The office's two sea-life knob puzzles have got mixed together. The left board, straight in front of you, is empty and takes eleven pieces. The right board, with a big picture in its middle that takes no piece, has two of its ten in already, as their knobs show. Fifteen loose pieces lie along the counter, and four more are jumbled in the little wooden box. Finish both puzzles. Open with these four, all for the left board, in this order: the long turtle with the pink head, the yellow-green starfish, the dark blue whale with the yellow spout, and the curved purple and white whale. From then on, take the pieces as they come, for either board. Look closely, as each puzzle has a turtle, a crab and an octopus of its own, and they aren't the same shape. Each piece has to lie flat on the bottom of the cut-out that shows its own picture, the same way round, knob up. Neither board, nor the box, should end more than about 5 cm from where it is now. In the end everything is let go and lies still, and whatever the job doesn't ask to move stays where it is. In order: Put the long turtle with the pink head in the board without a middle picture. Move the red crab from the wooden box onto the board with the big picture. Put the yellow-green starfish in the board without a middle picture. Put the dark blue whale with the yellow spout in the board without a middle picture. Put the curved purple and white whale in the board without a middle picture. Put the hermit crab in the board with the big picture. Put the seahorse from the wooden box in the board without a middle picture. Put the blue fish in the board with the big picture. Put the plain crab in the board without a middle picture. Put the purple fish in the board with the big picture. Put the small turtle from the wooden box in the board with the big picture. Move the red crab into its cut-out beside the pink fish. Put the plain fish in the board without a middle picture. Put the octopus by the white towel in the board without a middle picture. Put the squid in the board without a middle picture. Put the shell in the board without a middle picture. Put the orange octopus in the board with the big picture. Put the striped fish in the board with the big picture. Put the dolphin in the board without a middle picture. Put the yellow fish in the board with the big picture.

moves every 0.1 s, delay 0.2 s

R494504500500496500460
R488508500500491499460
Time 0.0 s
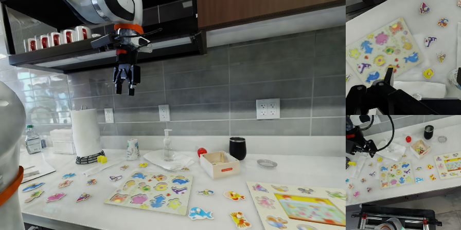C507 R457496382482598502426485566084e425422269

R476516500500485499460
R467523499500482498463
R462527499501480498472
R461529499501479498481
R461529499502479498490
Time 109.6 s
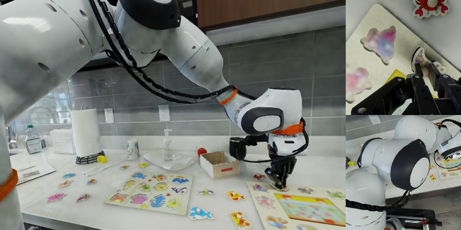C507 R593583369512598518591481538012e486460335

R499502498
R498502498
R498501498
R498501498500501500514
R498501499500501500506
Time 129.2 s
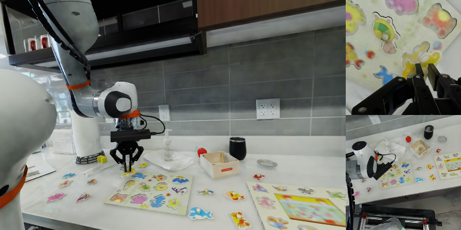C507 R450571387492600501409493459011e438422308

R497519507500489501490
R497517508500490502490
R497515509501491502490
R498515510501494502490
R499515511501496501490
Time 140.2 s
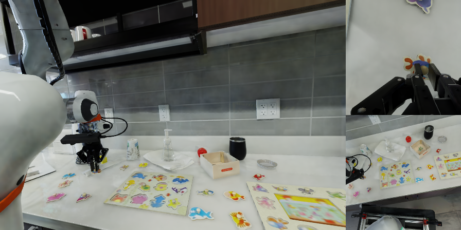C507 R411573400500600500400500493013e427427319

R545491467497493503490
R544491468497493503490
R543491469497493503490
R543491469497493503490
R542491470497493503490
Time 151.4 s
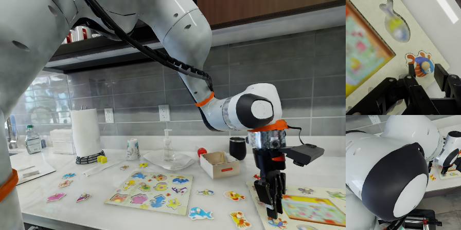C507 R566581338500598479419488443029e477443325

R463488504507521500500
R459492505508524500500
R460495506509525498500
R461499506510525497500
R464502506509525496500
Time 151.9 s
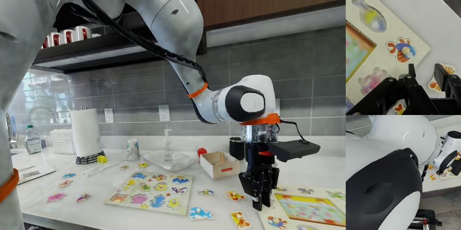C507 R556577339496599486409491460029e472437321

R473501504507519497500
R481506504505515497500
R488509504505513497500
R491511504504512497500
R494511504503510498500
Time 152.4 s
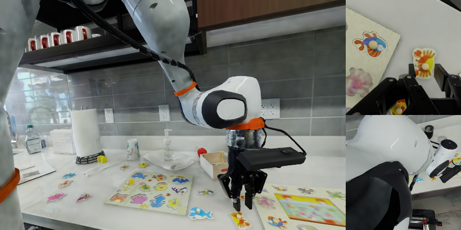C507 R545578341498600496402497482029e467432317

R498510504502507498500
R501510504502505499500
R504511504501504499500
R505512503501503499500
R507513502
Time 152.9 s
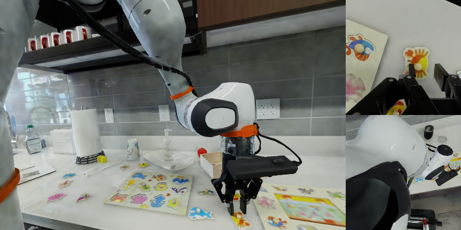C507 R542582341499600499401499490029e467432317

R507513501
R507511501
R508509501
R508507501
R508506501
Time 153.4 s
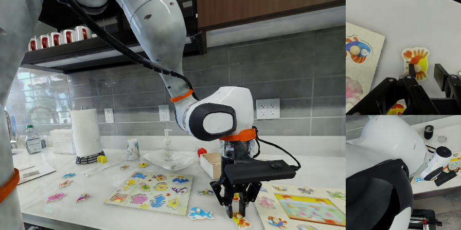C507 R541584341499600500400499492029e467433318

R508506501
R508506502
R507505502
R507504502
R505502502
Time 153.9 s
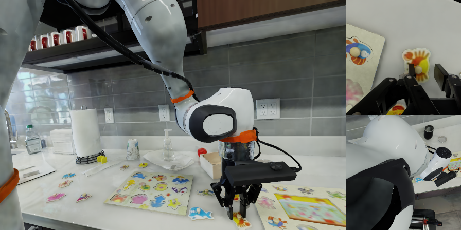C507 R541585341500600500400500492029e468434318

R503501502
hold
hold
hold
hold
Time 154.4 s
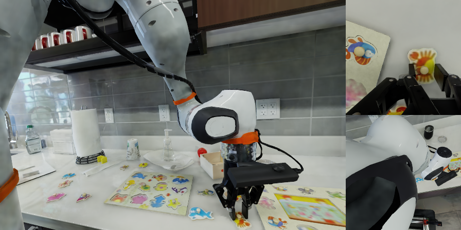C507 R543586342500600500400500492029e469435319

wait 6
R499499499500500501470
R499499499500500501470
R499499499500500501473
R499500499500500501481
R499496499500500501489
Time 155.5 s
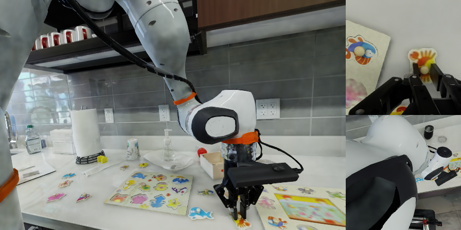C507 R543586342500600500400500492015e469435319

R499493499500500501489
R499485500500500500489
R499478500
R493468501500496501490
R486461502500494501490
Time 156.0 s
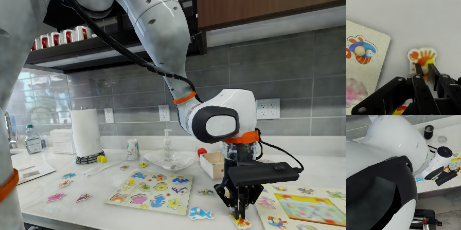C507 R543585342500600500400500492011e469435319

R473464506500491502490
R461469508500489502490
R452479509500487502490
R448486509501487502490
R447491509501486502490
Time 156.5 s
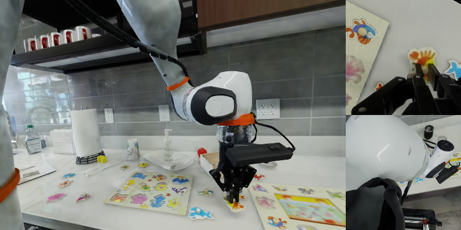C507 R539574345498600501402498480011e462429312

R447493509501485502490
R449494509501484501490
R450495510501484501490
R451495510501484501490
R452496510501484501490
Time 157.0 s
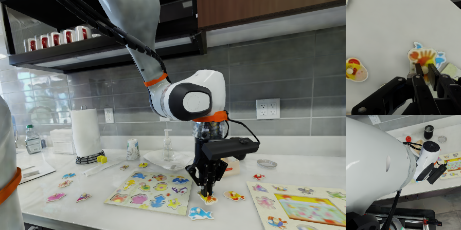C507 R521572349494600501407495463011e455424305

R452496510502484501490
R453496510502484501490
R453496510501484501490
R453496511501484501490
R453496511501484501490
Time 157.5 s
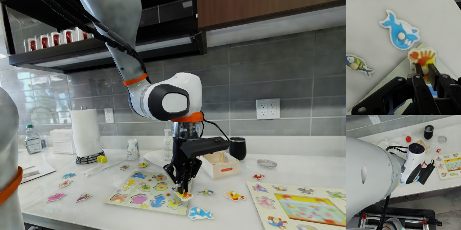C507 R504572354490599501416492446011e450422301

R453496510501484501490
R454496509501484501490
R454496509501484501490
R453496510501484502490
R452496510501484502490
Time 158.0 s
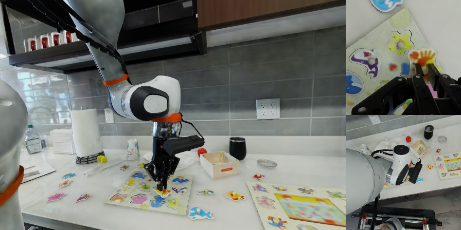C507 R487572359488599499429491430011e445421298

R452496511500484503490
R452496511500485503490
R453497511500485503490
R453498511500485502490
R453500510500485502490
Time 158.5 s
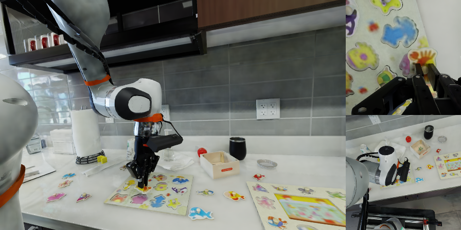C507 R470572363485599496445488417011e442421297

R454501510500485503490
R467501506500490502490
R472506505500491502490
R476509504499491502490
R477512504499491502490
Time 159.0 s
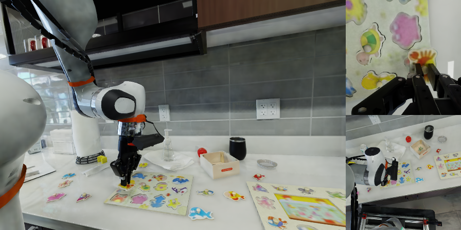C507 R455572367484598493461487409011e439420298

R482512504499493501490
R488514505499494500490
R493515507500495500490
R496516508500496500490
R498516508501496499490
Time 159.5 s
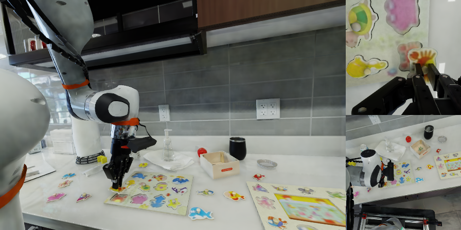C507 R447574367482598490471485406011e438421301

R499515508501496499490
R499515508501497499490
R499515508
R500513508
R500510508
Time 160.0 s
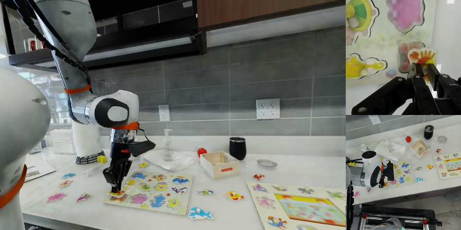C507 R446578367481598489475484404011e439422306

R501508507
R500506507
R500505507
R500504507
R500504506
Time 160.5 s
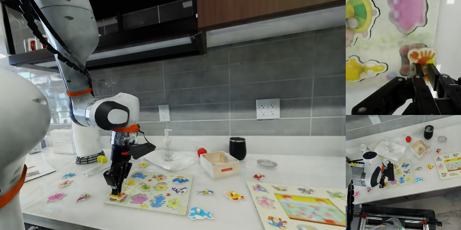C507 R446580368481598489476484404011e439423309

R500503504
R500502502
hold
hold
hold
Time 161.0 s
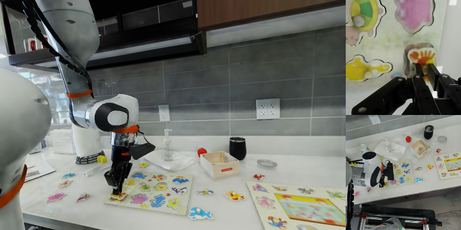C507 R446581369482598489476485404011e439423311

hold
R500501500
R500504500
R500505500
R500506499
R501505500
R502504501
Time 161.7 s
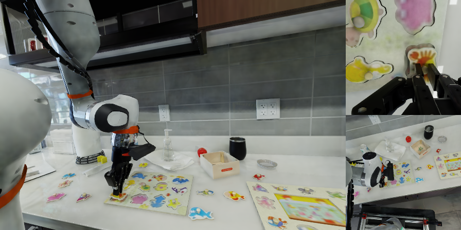C507 R446582369482598490475485404011e439423312

R502502501
R503502501
R503501501
R503501501
R503501501500499500514
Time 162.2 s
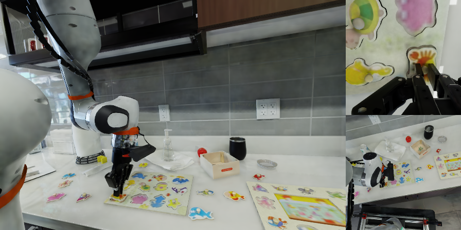C507 R446583370483598490475485404011e439424313

R503501500500499500507
R503501500500499500507
R503501499
R503500499
R503500499
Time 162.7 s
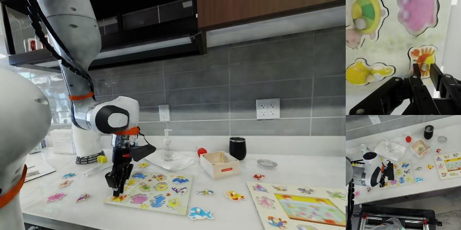C507 R446583370483598490475485404017e439424313

R503500500
R502500500
hold
hold
hold
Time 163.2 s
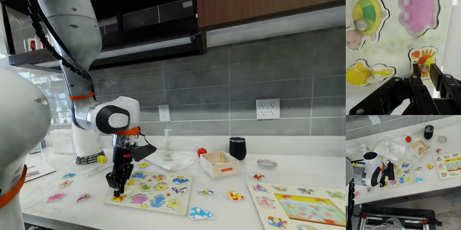C507 R447583370483598490476486404017e439424313

R500499499500500500512
R500499499500500500512
R500499499500500500510
hold
hold
hold
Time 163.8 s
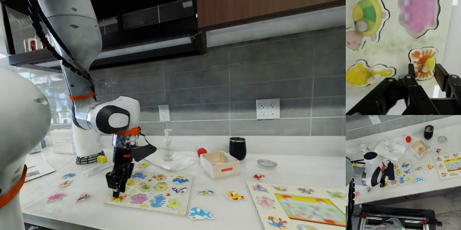C507 R447583370483598490476486404030e439424313

R500497499
R500494499
R500488499
R500482499
R488477501500502499500
R476474501500505498500
R461477501501507497500
R451482500502508495500
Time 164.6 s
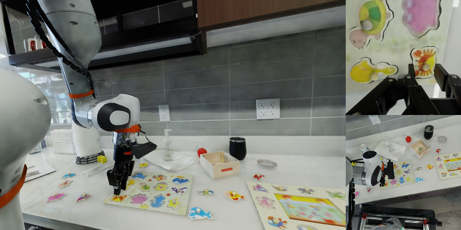C507 R447580371484598491476487404030e439423311

R446488498502509494500
R447492499503510493500
R450496500504510493500
R452498500504511492500
R454501501504511492500
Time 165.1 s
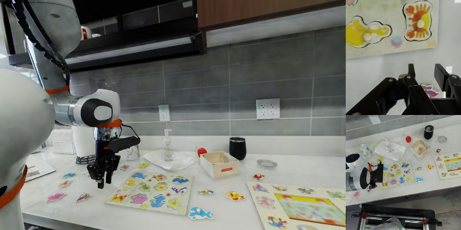C507 R431576374489599494467490406030e434422305

R458503501503510493500
R466504500503508495500
R475511500502507496500
R481515500501507497500
R485518500501506497500
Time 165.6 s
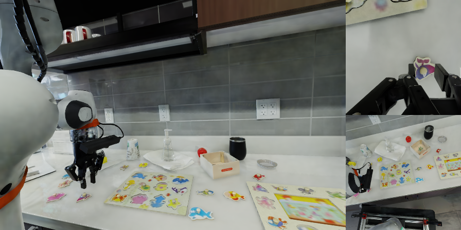C507 R416576375497600498458497409030e430422306

R486517500501505498500
R488515501500504499500
R490514501500503500500
R492513502
R493512502
